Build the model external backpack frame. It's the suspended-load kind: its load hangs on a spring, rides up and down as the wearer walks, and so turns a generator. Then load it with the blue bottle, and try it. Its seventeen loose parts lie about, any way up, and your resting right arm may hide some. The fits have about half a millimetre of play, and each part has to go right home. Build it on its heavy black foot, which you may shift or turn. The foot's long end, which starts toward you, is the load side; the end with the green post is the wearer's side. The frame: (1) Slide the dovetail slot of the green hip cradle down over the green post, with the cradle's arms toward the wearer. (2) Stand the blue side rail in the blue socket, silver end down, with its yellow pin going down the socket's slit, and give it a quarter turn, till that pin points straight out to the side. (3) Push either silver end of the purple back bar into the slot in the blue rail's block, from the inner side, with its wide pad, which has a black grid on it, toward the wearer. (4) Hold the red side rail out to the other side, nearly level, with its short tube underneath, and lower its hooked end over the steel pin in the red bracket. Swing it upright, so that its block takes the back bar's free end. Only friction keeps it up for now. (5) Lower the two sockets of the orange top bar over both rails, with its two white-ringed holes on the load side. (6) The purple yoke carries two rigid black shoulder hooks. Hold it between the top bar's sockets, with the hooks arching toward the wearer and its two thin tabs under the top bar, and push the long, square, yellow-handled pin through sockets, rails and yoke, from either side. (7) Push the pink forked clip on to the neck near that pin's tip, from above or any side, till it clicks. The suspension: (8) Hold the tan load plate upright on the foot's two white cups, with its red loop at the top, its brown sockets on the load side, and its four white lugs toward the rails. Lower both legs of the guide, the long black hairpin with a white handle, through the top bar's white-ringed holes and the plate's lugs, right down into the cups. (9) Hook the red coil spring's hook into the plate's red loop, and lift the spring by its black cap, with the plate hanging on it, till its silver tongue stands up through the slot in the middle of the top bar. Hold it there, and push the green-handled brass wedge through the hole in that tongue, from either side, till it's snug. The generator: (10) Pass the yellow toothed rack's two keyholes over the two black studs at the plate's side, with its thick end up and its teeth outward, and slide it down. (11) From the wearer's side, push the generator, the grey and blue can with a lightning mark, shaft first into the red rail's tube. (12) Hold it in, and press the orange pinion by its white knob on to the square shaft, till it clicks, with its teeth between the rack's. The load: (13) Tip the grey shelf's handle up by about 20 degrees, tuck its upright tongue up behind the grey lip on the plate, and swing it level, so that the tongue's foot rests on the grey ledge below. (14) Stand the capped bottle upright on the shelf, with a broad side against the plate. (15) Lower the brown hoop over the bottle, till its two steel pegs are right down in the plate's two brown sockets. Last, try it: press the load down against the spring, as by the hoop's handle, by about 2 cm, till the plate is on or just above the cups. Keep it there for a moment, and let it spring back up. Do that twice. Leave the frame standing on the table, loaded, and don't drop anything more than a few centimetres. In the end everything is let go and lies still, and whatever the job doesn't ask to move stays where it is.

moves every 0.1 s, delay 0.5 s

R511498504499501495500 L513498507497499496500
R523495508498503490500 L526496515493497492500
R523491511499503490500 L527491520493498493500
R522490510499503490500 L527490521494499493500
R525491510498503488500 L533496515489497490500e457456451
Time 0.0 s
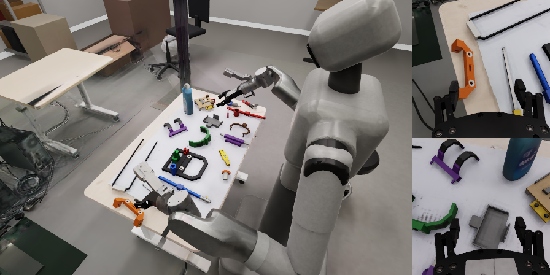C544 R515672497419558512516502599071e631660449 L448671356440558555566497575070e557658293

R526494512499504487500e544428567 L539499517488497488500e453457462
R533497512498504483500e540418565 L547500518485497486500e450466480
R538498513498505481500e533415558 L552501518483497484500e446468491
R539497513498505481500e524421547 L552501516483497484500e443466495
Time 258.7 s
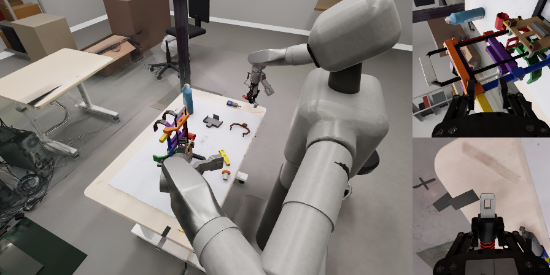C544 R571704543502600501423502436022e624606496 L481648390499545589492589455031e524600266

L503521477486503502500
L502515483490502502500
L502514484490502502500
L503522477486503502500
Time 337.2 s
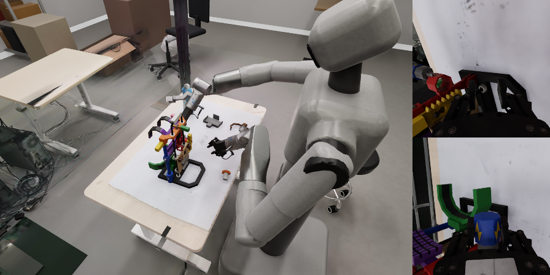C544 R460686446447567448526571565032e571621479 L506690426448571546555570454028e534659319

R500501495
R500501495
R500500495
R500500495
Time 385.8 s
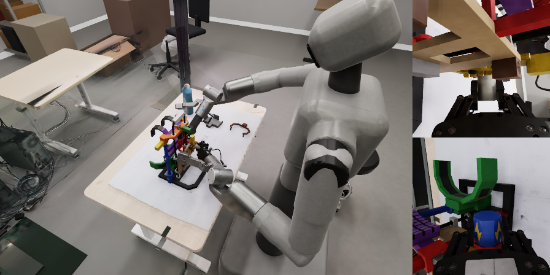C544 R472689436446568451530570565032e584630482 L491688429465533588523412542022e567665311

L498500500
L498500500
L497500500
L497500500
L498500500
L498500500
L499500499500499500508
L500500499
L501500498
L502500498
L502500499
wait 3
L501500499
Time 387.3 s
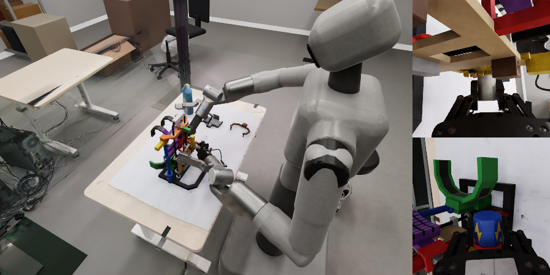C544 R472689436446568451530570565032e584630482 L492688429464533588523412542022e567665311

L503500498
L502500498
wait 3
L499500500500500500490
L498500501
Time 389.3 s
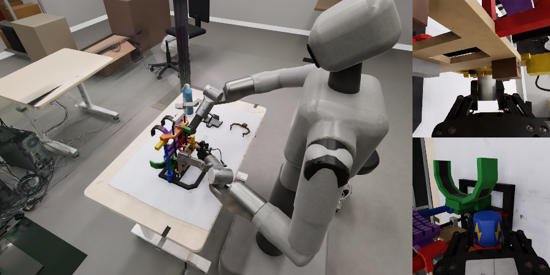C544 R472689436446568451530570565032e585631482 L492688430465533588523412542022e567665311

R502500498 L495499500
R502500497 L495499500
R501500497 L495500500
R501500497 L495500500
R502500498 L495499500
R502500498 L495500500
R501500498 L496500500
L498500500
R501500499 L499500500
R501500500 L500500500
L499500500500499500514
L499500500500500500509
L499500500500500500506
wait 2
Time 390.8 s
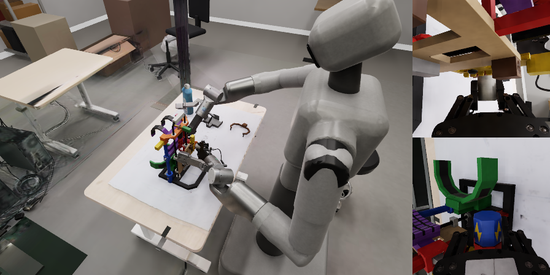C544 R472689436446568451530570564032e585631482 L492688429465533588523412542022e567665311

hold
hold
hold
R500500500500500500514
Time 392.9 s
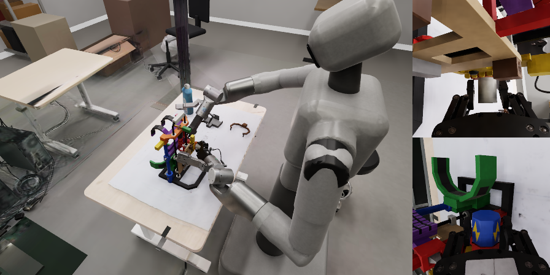C544 R473689436446568450529570565040e585631482 L491688429464533587523412542031e567665311

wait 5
R508491507 L504496490
R515481515 L508492480
R519485526504500499500 L509493476
R520491530507501497500 L509495478
R517495525506501497500 L507496483
R515500526507501497492e512500504 L504499491
R517506530508501495492e512502502 L502500497
R518509532508502495495
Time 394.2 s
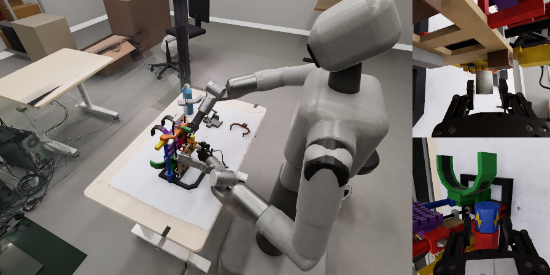C544 R476685440447569451529570565040e589629485 L493686425464532588523412541031e569664308

R511506520506501497500
R512506520506501496494
R516507526508501495494
R518508534509502495500
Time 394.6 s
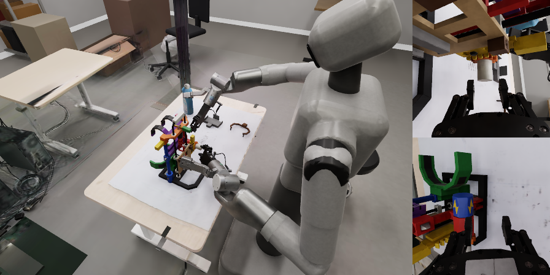C544 R483683451450576459533561572036e594626488 L495684420464532588522412542031e572662303

R511505520506501497500
R512506520506501496500
R516507526508501495500
R518508534510502494500e508499502
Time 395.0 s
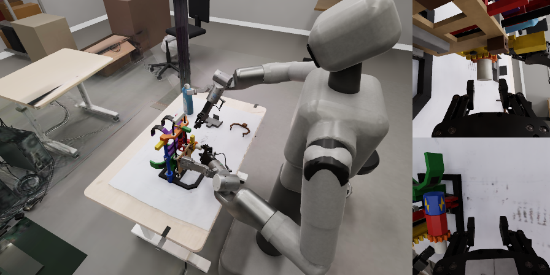C544 R489686461453582467538552576030e598625490 L495684420464532588522412542031e572662303

R511505521506501496500e505501500
R511506519505502497500
R516509528508502495500
R520510534509502494500
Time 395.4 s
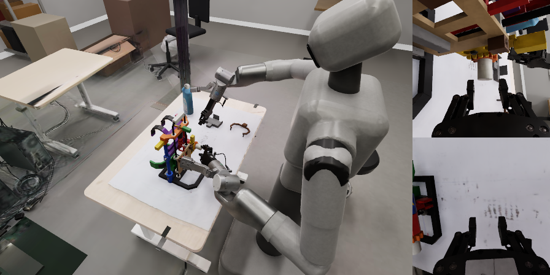C544 R494688471458588477542542580028e600623491 L495684420464533588523412542031e572662303

R512506520505501497500
R512506522506502496500
R516508527508502495500
R518508531509502495500
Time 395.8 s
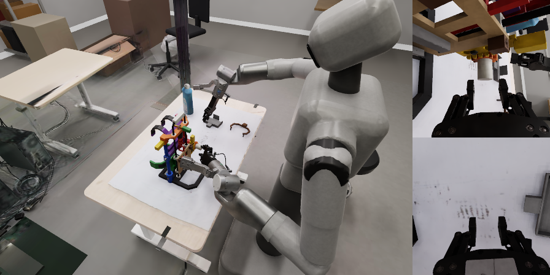C544 R499691482463592487546530583028e602622492 L495684420464533588523412542031e572662303

R513505522506501496500
R510505517505501496500
R509505518505501497500
R509505516504501497500
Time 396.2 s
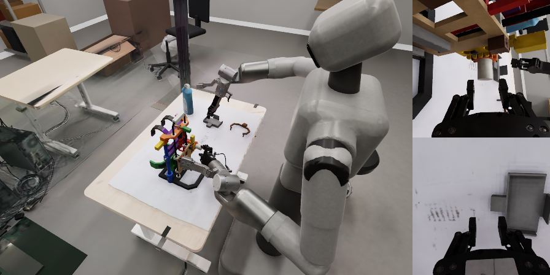C544 R505693492468595497550519585028e604621493 L495684420464533588523412542031e572662303

R509504513503501498500
R507503511503501498500
R506503509503501498500e500493502
R505503507e499493502
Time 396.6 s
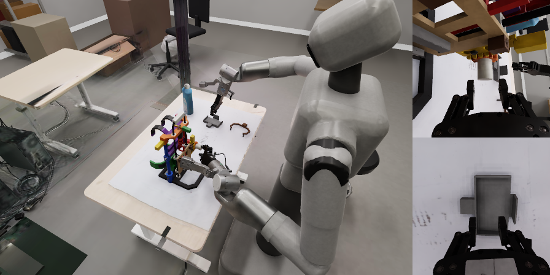C544 R509695500473596507552509585028e605620493 L495684420464533588523412542031e572662303

R505502508502500499500
R505502508502500498500
R505503507
R503502506502500499500
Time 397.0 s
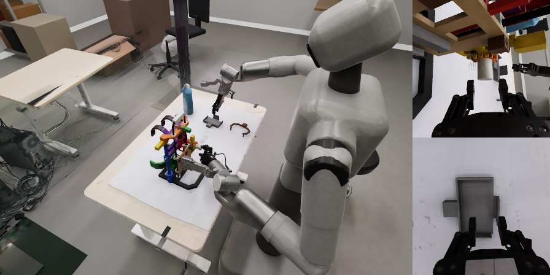C544 R512696505475596511553504585028e606619494 L495684420464533588523412542031e572662303

R502501503
R501501501
hold
hold
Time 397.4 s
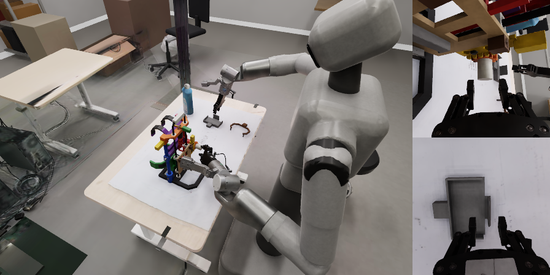C544 R514697508477596514553501585028e606618494 L496684420464533588523412542031e572662303

hold
hold
R498512502499501499500
R496520503
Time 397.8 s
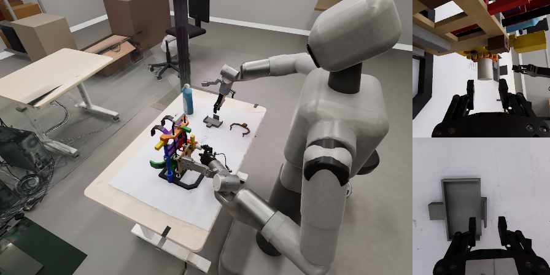C544 R514697509477596515553499585028e605618494 L496684420464533588523412542031e572662303

R497522501
R499515500
R499512500
R498511500
R498511500
R499509500
R499508500
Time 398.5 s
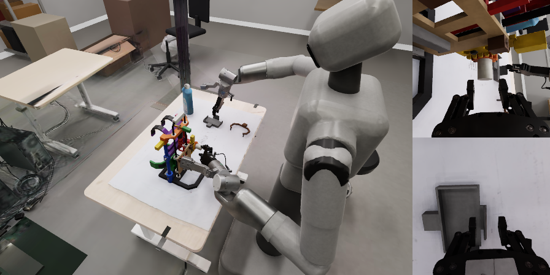C544 R513703510478596515554499584028e603620493 L496684420464533588523412542031e572662303

R499508500
R499508500e495497500
R499508500e495497500
R499504501
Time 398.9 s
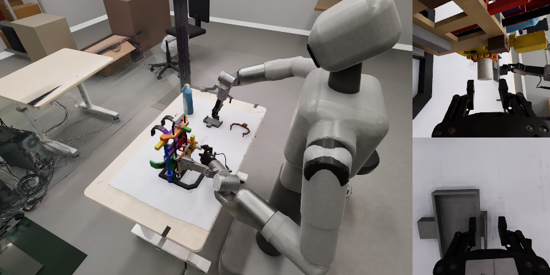C544 R512707511478596515554499584028e601621492 L496684420464533588523412542031e572662303

R499502500500500500472
R499501499499500500472
R499500499499500500484
hold
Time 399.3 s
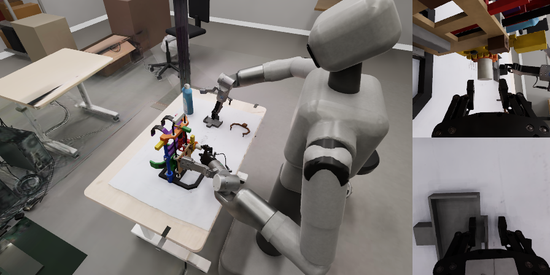C544 R512710511478597515554499584028e600622492 L496684420464533588523412542031e572662303

hold
hold
hold
hold
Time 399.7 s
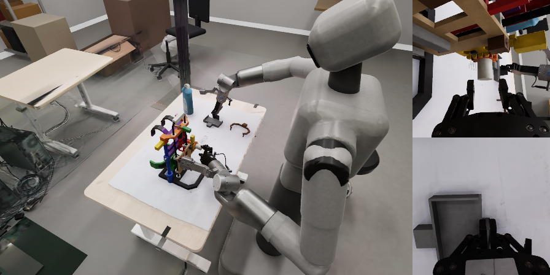C544 R511711511479597514554499584004e599621492 L496684420464533588523412542031e572662302

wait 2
R500485500 L504478496502502505500
R499470501 L508456493504503510500
R494458496504496504497 L509445492506504513500
R490454487506492507497 L510446491506504513500
R488455475507488509497 L507446490506503514505
R486455473509487511497 L505445490506504515505
R487456470509486511497 L500446489506504516506
R487456470508486510497 L495447489506504516500e491497492
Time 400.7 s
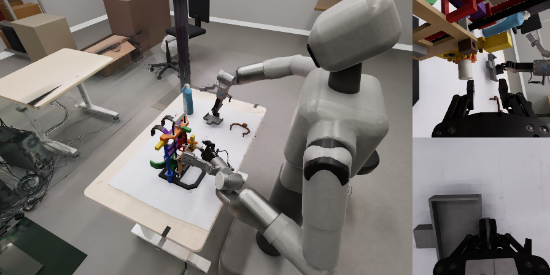C544 R511703510478597514553499585004e601619493 L498673418464526590532413538031e573660299

R486456471508486511497 L488450490506504517500e485499497
R486456471508486511497 L483451490507504517500
R487456470508487511497 L477455492506504517500
R486455470509487511497 L473459494506504517500
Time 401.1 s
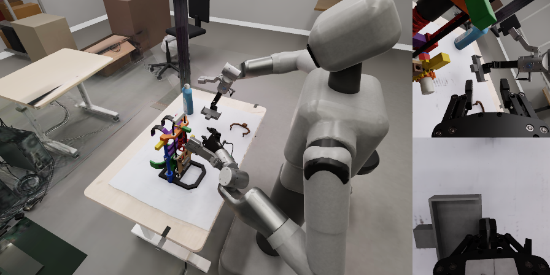C544 R506685501463591520539496592004e607614495 L501651415466511593551419528035e572657292

R486455470509486511497 L472459498506504517500
R487456469508486510497 L473460502506504517500
R487456470508487510497 L480456511507504517500
R486455470508486511497 L487454518507504516500
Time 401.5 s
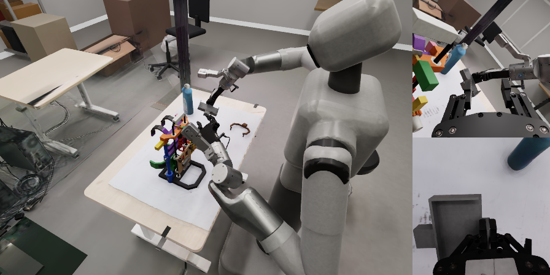C544 R500668489446582521521489597004e611611497 L496630411471494596570431517037e565657290

R488461472507488510497 L495470513504503509500
R490467477506490508497 L498488504502501503500
R491471478506490507497
R491470479506491507497
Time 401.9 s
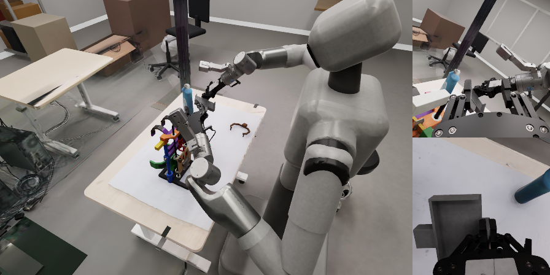C544 R494650477431570518505479598004e612608497 L487614411481480596586449506037e550656293

R491470478505491507497
R490469478505491508497
R491470479506491508497
R491469478506490508497
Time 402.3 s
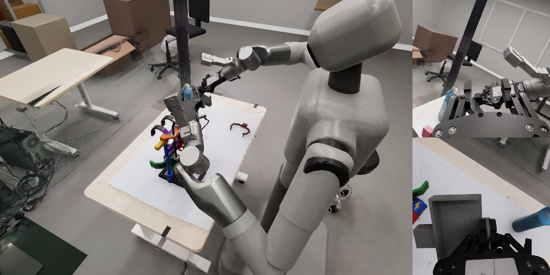C544 R490636466420559512492469595004e610606497 L485604415486474595591459501037e541656297

R491470478505491507497
R491470479505491507497
R491470478506490507497
R491471480506491507497
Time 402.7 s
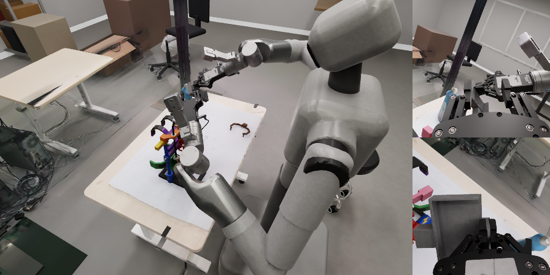C544 R486624458414550506484461590004e607605498 L485604415487473595591459501037e541656298

R491471480505492507497
R491471480505491507497
R492472481505491507497
R495482489504495505497
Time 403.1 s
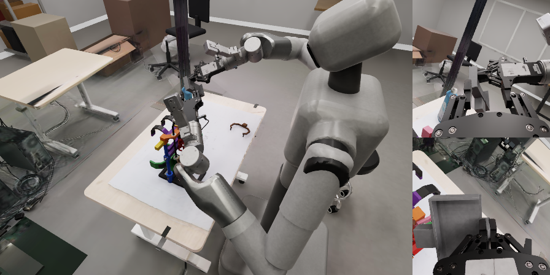C544 R482612449409541497476452584004e604602498 L485604415487473595591458501037e541656298

R496486491503496504497
R495487490503496503497
R495486491502496503497
R496489492502497503497
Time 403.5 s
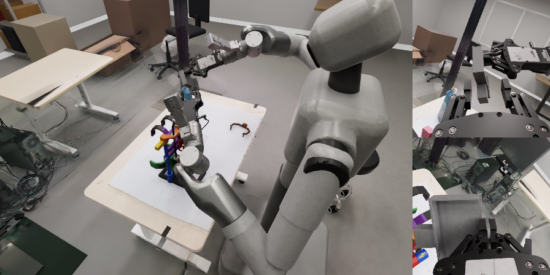C544 R479600441406532488470443577004e600599497 L485604415487473595591458501037e541656298

R497491495502498502497
R498493494501498502497
R498493496501498502497
R498494496
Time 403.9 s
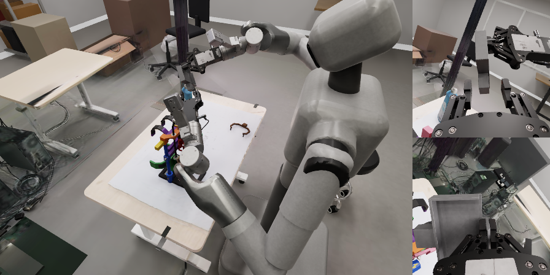C544 R477594437405528483469438572004e598597497 L485604415487473595591458501037e541656298

R498494497501498502497
R498494496501498502497
R499497499
hold
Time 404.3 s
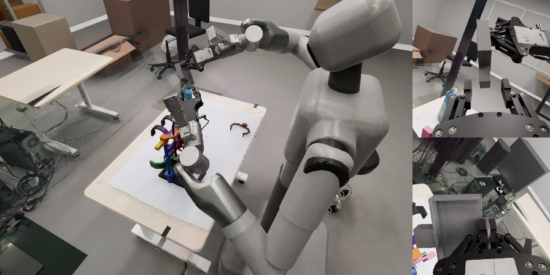C544 R476591434405525480468436570004e596596497 L485604415487473595591459501037e541656298

hold
hold
hold
L498498510
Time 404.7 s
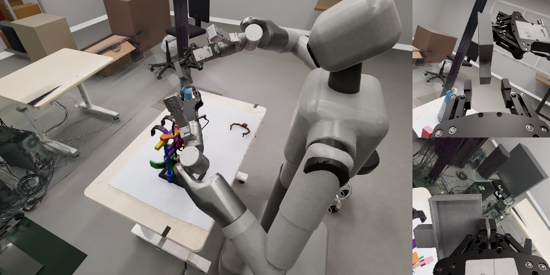C544 R475589433405524478468434568004e596595496 L485604415487473595591459501037e541656298

L497496517
L498495518
L499497511499500500500
L499497509
L499497509
L499498509
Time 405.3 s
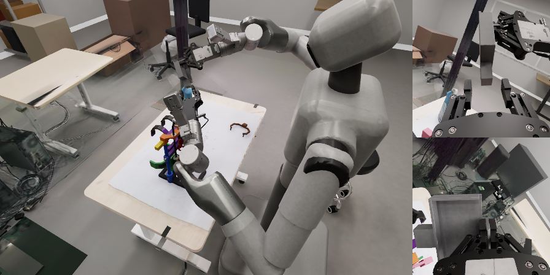C544 R475589433405524479468434568004e595595496 L484604417486473595591459501037e540656299

L499499507
L499499506
L499499506
L499499507
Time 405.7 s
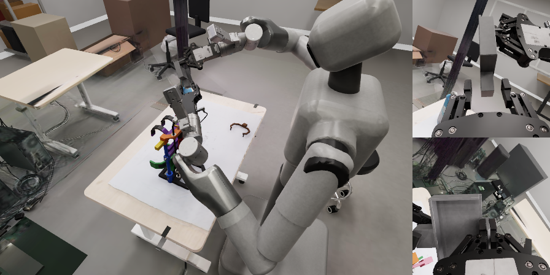C544 R475589433405524479468434568004e595595496 L483602422486474595591459502037e537657304

L499500506
L500500503500500500463
L500501501500500500463
L500501500500500500475
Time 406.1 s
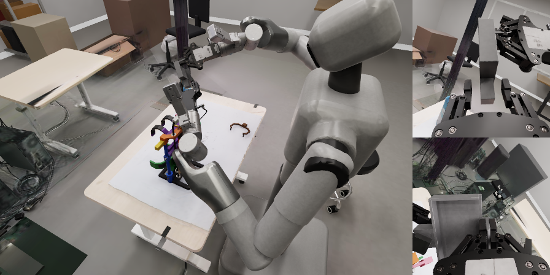C544 R475589433405524479468434568004e595595496 L483602425486474595591459502037e535657306

L499501500499499500483
L499501500499499500483
L499501500500500500483
hold
